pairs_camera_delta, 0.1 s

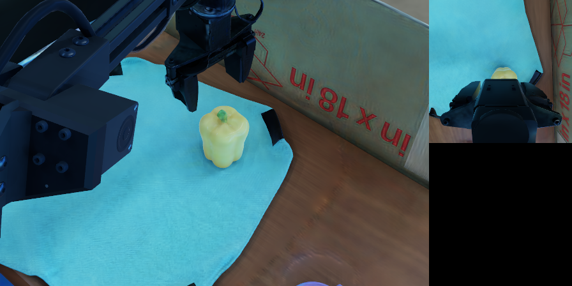R -3 -58 668, -1 63 77, 76 -49 42, 52. Camera 581, 0 -64 -77

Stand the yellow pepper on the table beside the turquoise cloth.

position x=+5 y=+7 z=+4 rotation rx=-0.4 ry=+0.0 rz=+0.1
